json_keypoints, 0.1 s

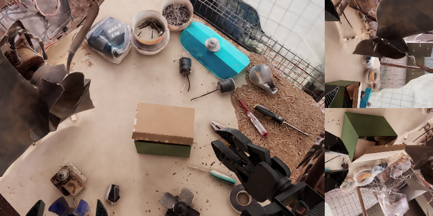R 339 -105 157, 81 46 -36, 53 -32 79, 29. L 268 216 181, 95 -15 -25, -16 -99 1, 108. Camera 168 54 831, 36 -6 -93, -16 -99 0
{"right": {"points": [241.4, -159.5, 199.9, 326.0, -97.0, 137.3, 351.9, -112.5, 175.8]}, "left": {"points": [153.5, 234.8, 211.1, 258.2, 153.1, 181.6, 278.1, 279.5, 179.7]}}

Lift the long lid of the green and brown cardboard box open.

{"right": {"points": [239.6, -152.6, 195.5, 322.1, -87.8, 132.3, 347.4, -99.5, 172.0]}}
